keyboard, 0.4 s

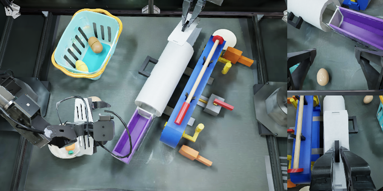R 129 637 493, -35 67 -65, -88 1 48, 9. L -113 712 201, 54 75 39, 8 41 -91, 69. Camera 855, -1 93 36, 100 1 0

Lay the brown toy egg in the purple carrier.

R> x9 L> a15 f1 w17 i2 e13 j9
